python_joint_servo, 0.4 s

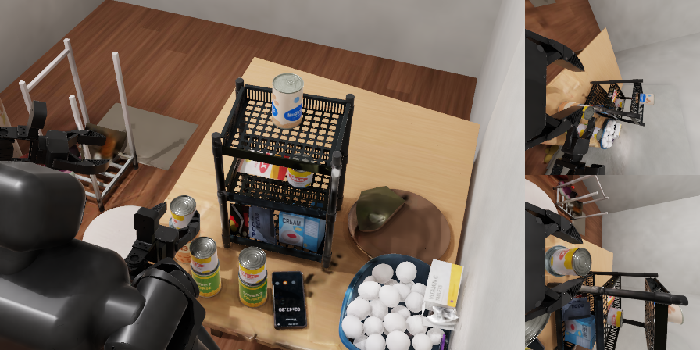R joints -8 -28 52 -127 -30 21 -60, 447 -47 184, 98 2 -18, 3 -100 1, 78. L joints -57 85 -64 -130 77 14 -8, 459 141 305, 56 -75 -35, -80 -60 0, 76. Camera -389 -563 1337, 64 23 -73, 34 -94 0
right.servo_j([-0.132, -0.482, 0.899, -2.213, -0.515, 0.366, -1.054])
right.gripper.move(0.078)
left.servo_j([-0.989, 1.489, -1.115, -2.274, 1.339, 0.238, -0.138])
left.gripper.move(0.076)

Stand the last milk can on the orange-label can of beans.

right.servo_j([-0.064, -0.535, 0.945, -2.454, -0.508, 0.485, -1.184])
